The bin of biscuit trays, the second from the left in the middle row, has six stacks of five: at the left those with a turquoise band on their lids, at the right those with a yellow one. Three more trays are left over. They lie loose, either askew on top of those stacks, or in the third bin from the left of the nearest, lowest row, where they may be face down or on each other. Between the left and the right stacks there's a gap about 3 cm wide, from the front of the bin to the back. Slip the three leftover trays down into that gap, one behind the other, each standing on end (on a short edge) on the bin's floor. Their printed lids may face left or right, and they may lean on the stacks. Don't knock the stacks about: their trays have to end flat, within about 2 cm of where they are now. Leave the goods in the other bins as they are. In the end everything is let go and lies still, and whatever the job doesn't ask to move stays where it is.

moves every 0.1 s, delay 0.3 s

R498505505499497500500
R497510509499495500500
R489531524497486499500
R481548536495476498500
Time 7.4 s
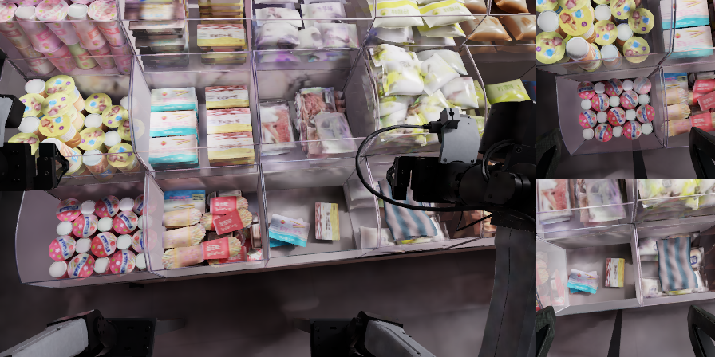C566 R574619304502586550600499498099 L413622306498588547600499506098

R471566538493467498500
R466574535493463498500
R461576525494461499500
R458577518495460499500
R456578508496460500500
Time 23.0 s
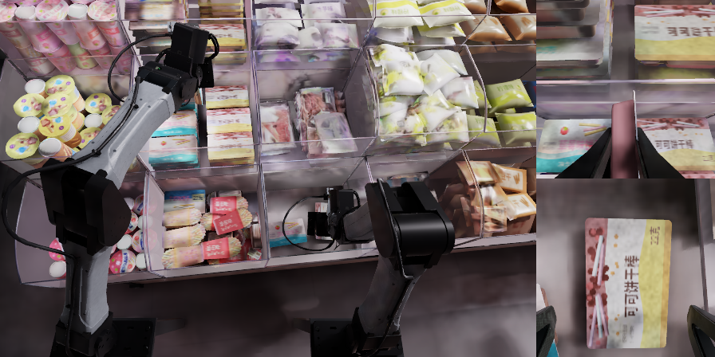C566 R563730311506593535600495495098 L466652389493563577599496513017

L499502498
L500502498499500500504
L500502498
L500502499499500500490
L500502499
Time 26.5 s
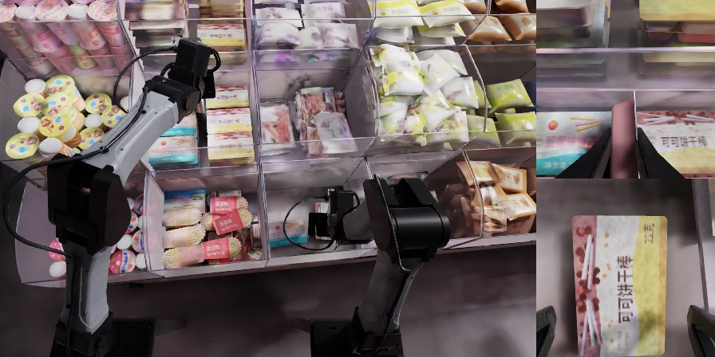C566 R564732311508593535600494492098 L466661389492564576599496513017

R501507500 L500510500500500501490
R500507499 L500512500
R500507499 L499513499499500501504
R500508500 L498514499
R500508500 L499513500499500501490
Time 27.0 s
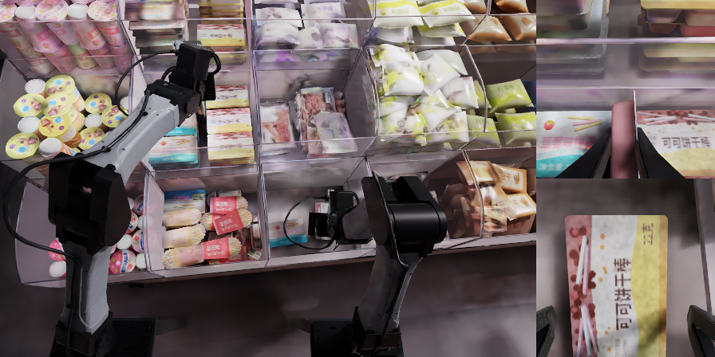C566 R565734311509593535599494492098 L466664389492564577599496513017

R500508499 L499514500
R500508499 L499514500499500501504
R500507499 L499516499
R500507499 L499518499498500502490
R500507499 L500518500
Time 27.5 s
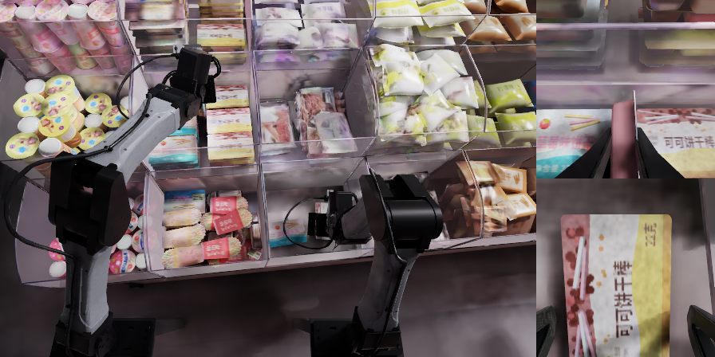C566 R565736312509593535599494492098 L466666389493563577599496513017

R500507499 L500518500498500502504
R500506498 L499521500498500502500
R500505498 L498524499497500502500
R500504498 L498525499497499502490
R500503498 L499525500497499502490
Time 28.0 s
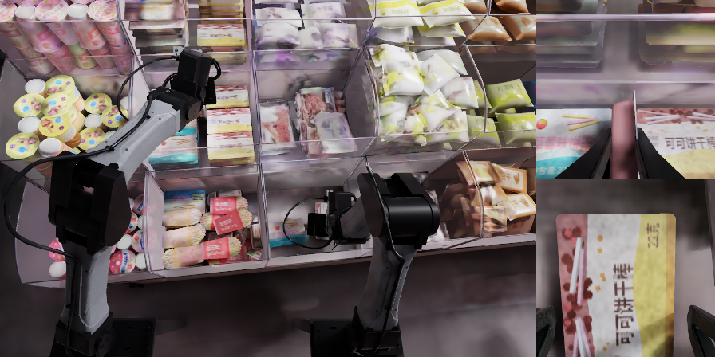C566 R565738312509593535599494492098 L466667389493562578599495513017

R500503498 L499526501497499502504
R500503498 L498527501497499503500
R500503498 L497527501497499503500
R500502498 L497527501497499503490
L496526501497499503490
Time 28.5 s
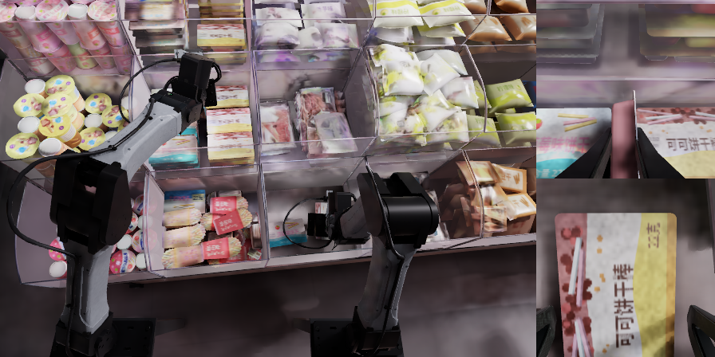C566 R565738312509593535599494492098 L466669390493562578599495513017

L496527502497498503504
L497527502497498503500
L497526502498498503490
R500501499500501500470 L497521502498498503490
R500500499500501500470 L496516501498498503504
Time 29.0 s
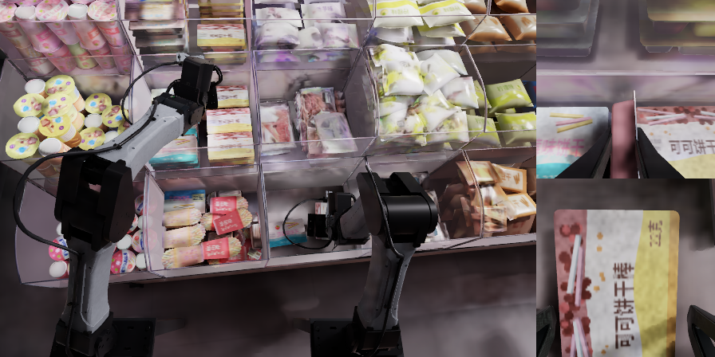C566 R565739312508593535600494493098 L467673390493562578599495513017

R500500498500501500486 L496515500498498503500
R500500499500501500494 L496515500498499503500
R500500498500501500494 L496515500498499502490
R500500498500501500494 L497515500498499502490
R500500498500500500504 L497513500498499502504
